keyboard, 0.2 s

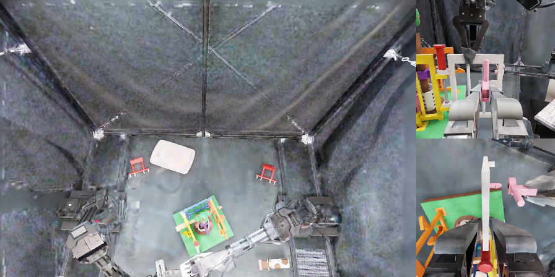R -1 1067 -6, -2 100 8, -96 0 -28, 8. L -55 1105 -55, 96 0 28, 28 -1 -96, 9. Camera 1249, 3 90 44, 100 -3 0

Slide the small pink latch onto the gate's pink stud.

R> x8 L> x9
